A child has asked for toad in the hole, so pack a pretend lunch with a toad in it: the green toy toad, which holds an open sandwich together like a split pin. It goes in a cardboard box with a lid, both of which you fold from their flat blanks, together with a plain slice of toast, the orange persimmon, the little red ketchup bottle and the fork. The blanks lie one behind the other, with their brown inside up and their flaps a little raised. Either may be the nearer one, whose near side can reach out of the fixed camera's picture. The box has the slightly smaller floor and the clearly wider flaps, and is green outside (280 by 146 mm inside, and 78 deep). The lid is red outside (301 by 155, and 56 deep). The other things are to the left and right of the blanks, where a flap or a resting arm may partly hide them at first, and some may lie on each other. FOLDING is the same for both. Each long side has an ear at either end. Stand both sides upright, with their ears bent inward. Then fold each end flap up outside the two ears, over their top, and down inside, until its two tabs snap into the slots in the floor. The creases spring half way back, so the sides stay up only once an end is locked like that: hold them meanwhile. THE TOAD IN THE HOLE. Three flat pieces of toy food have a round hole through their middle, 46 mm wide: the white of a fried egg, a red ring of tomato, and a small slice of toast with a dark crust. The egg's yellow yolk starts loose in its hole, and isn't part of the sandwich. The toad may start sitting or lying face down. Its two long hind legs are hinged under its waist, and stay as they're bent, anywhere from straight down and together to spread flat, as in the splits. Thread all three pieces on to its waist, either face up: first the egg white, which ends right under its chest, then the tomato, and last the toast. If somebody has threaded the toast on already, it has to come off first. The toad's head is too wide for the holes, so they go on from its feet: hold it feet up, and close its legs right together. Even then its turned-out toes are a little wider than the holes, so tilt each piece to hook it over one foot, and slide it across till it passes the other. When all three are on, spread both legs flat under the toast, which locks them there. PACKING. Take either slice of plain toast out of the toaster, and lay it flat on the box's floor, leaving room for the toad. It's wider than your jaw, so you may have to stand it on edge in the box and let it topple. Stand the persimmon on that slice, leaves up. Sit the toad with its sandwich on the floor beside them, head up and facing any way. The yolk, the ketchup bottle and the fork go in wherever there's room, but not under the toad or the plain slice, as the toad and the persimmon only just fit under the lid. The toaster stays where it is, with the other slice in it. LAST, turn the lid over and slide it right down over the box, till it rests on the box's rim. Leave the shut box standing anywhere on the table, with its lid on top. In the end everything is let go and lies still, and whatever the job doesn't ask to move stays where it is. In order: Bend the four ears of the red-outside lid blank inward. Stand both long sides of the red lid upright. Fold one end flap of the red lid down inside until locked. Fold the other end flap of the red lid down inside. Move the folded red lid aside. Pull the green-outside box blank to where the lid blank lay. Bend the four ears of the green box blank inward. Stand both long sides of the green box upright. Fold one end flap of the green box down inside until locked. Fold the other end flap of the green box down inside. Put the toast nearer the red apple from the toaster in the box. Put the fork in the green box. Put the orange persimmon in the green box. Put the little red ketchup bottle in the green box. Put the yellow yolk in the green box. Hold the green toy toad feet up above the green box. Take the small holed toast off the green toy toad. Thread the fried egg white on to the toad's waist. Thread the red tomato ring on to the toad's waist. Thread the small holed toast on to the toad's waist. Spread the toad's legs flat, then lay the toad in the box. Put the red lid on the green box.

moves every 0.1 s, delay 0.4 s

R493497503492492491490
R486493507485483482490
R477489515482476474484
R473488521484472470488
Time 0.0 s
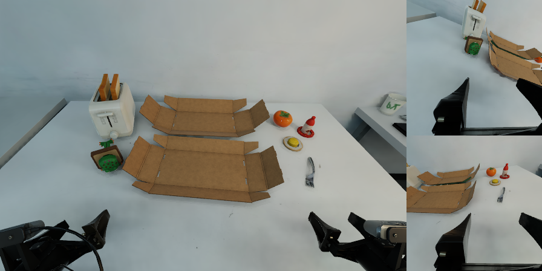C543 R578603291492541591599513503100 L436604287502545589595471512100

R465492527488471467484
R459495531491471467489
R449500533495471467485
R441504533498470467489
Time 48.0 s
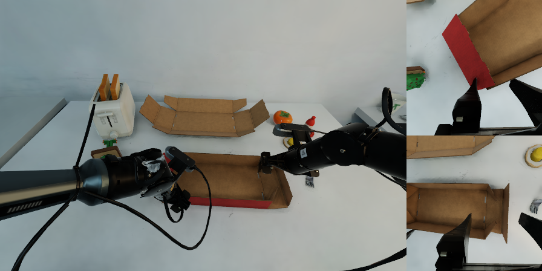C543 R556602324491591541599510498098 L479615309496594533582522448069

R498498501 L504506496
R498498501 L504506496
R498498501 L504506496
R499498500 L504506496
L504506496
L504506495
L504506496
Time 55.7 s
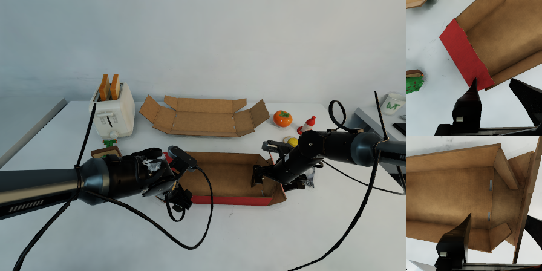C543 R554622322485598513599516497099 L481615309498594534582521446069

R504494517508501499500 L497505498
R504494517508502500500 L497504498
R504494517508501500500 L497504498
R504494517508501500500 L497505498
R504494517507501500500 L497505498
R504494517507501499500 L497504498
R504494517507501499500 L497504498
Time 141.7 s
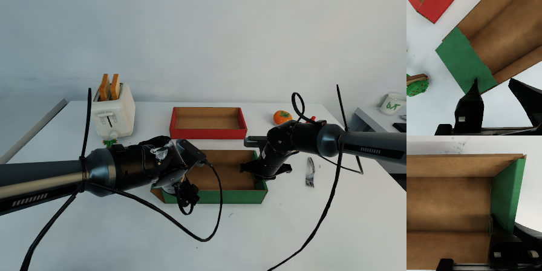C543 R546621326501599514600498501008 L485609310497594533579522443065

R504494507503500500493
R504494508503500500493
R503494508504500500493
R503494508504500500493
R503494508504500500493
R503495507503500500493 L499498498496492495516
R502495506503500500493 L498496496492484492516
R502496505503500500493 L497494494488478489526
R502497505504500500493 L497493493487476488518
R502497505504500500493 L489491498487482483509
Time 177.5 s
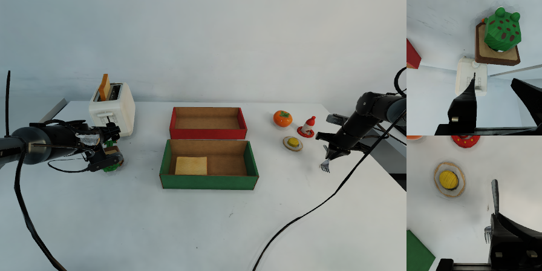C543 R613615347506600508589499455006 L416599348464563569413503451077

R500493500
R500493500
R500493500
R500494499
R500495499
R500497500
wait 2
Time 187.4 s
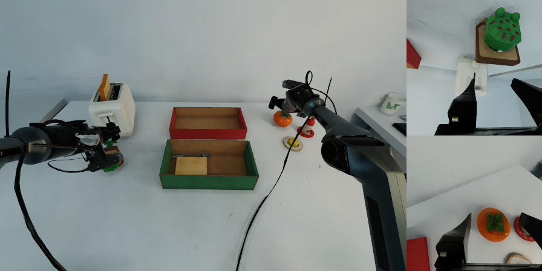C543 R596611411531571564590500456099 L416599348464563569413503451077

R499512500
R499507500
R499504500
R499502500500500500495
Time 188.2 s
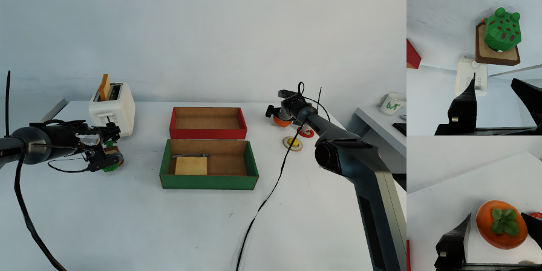C543 R596621411531573561590499456097 L416599348464563569413503451077

R499502500500500500490
R499502500500500500490
R499502500500500500490
R500502500500500500490
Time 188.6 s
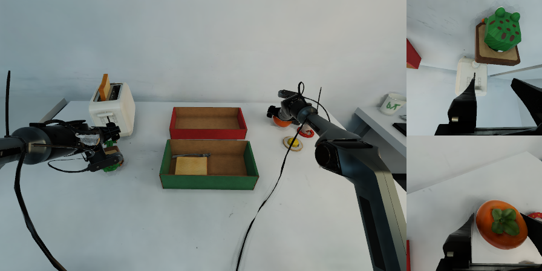C543 R596621411531573561590499456084 L416599348464563569413503451077

R499502500499500500490
R499502500499500500495
R499502500499500500495
R500489498499500500495
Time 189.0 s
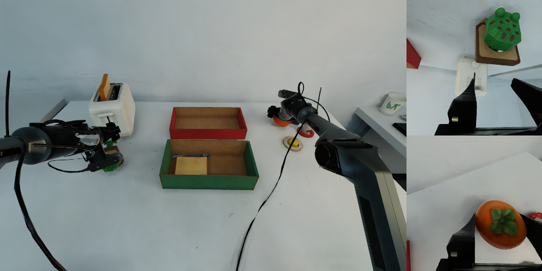C543 R596621411531573561590499456081 L416599348464563569413503451077

R500477498499500500505
R500465498502500500500
R500455498506500499500
R500450498509500499500
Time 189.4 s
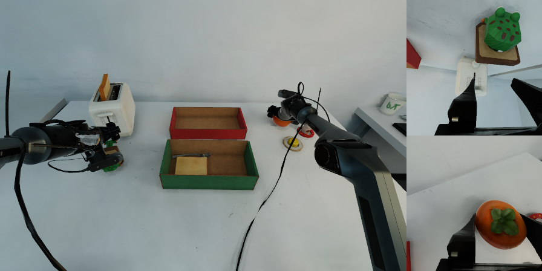C543 R596621412531573561590499456081 L416599348464563569413503451077

R499448500510500499500
R499462501508500500500
R498476501505499500500
R499488501
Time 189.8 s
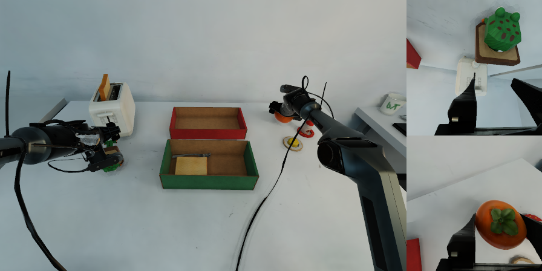C543 R596612411531571563590500456081 L416599348464563569413503451077

R499493500
R500492500
R500492501
R500491501
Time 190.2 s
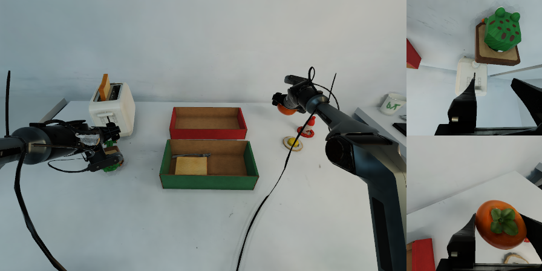C543 R596604411531567567590503456081 L416599348464563569413503451077

R499490501
R499490501
R500490501
R500490501
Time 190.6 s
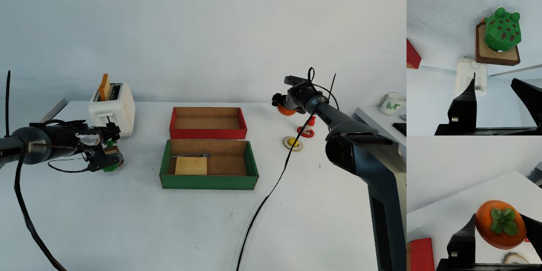C543 R596604411531567567590502456081 L416599348464563569413503451077

R500490501
R499490501
R474483495498490498500
R448476489494480496500
R426477482490470494500
R416484476487466494500
R417494471486464494500
R421501467485464494500
R424504463487463495500
R425503460488462496500
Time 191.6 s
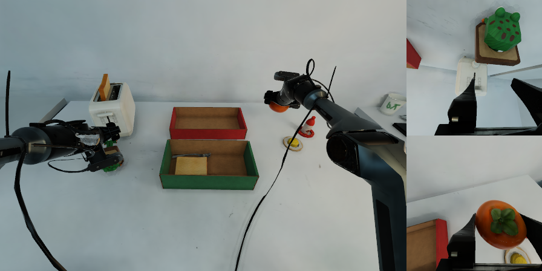C543 R576598407516571569598496481081 L416599348464563569413503451077

R425501457490461497500
R426498454492461498500
R427496451494460499500
R429494449495459500500
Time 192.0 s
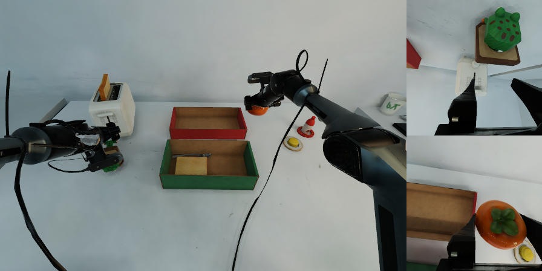C543 R551599397494580560597490523081 L416599348464563569413503451077

R431492446497459501500
R433490443498459502500
R435488440499458504500
R437487438500458505500
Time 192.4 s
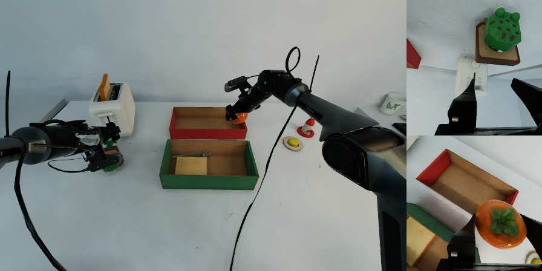C543 R527599382472584546578491562081 L416599348464563569413503451077

R440488434500457507500
R442489432501457508500
R445493429501457510500
R447495427501458512500
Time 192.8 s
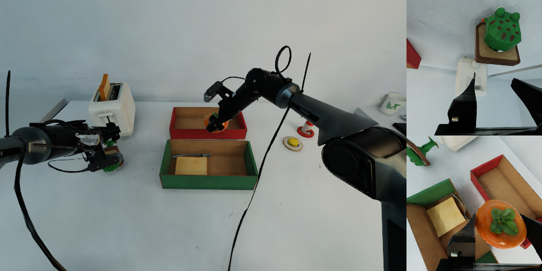C543 R506596365453583528543493590081 L416599348464563569413503451077

R465510448497471507500
R482523470494484501500
R494539487494494499500
R500552496495497499500
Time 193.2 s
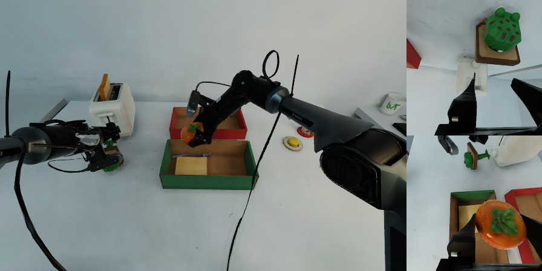C543 R487595341436577502494493600081 L416599348464563569413503451077

R499550498498498500500
R498542500
R498526500
R497514500
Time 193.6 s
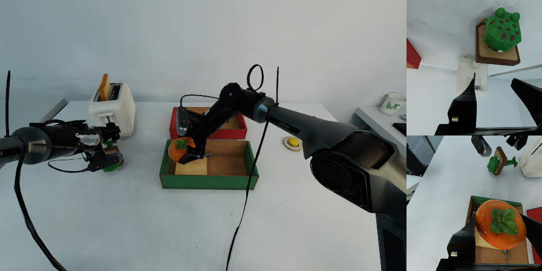C543 R484604336438578493485498599081 L416599348464563569413503451077

R497505499499500502514
R498502498498500502509
R498501498
R498501497
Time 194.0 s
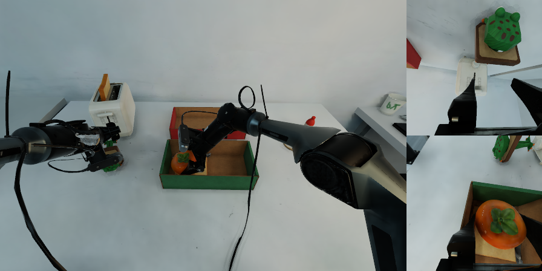C543 R484616336438578493485497599083 L416599348464563569413503451077

R499502497
R499502497
R499501497
R499502497
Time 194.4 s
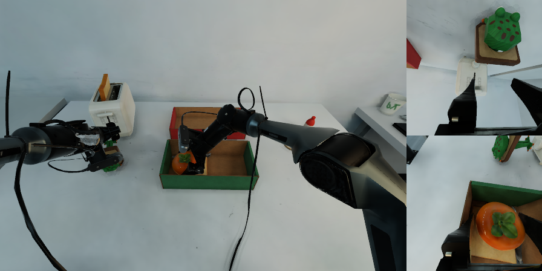C543 R484616336438578493485497599090 L416599348464563569413503451077

R499502497
R499502497
R499502497
R499502497
R499502498
R500502498
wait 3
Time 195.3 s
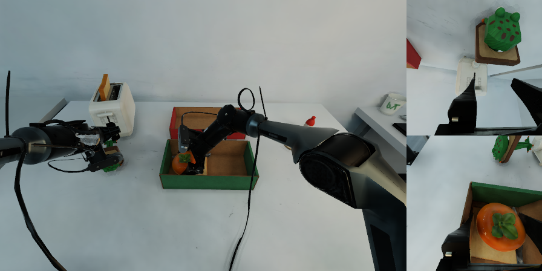C543 R484616336437577492485498599090 L416599348464563569413503451077

R501487500
R501475500
R501459499
R502448499
R523451517502513495500
R544459535504527489500
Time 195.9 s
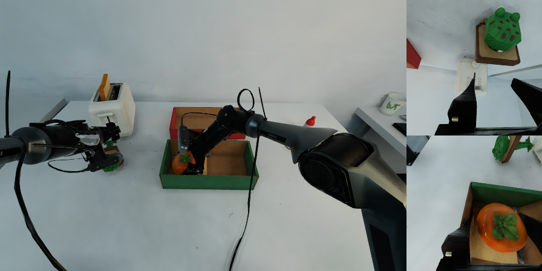C543 R483614336437577492485498599090 L416599348464563569413503451077

R563473548503538486495
R571482553503543485495
R574492552503545487495
R576497549503545487500
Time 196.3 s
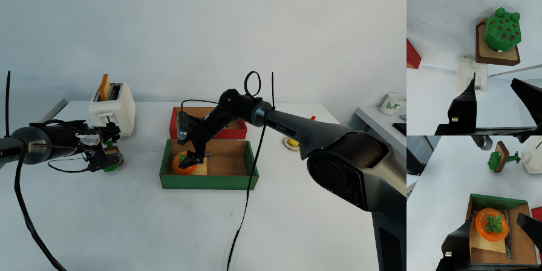C543 R487601339439579498494498600090 L416599348464563569413503451077

R578501546504545489500
R580502544505545490500
R583503541507545491495
R585504539508545492495
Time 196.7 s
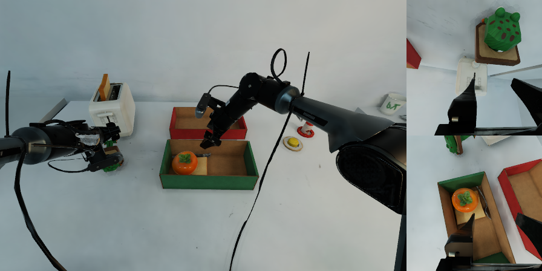C543 R510599355459588524539494592084 L416599348464563569413503451077

R587503536511545493494
R589502533513544494500
R590500530516543495494
R590496528519542496500
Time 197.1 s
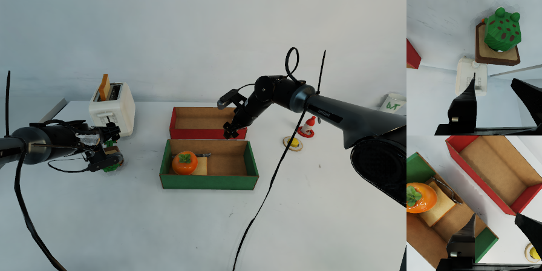C543 R535603368486591540577484562080 L416599348464563569413503451077

R590491525523540498494
R590488523526539499500
R587482519529535502494
R584476517533533504500
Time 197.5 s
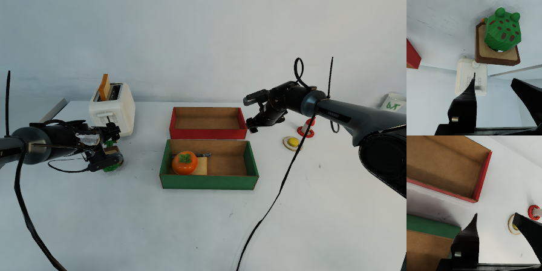C543 R564606377516585551595472517073 L416599348464563569413503451077

R577470513535528509493
R572465511538524512495
R546471507528514509500
R522479505516506505500
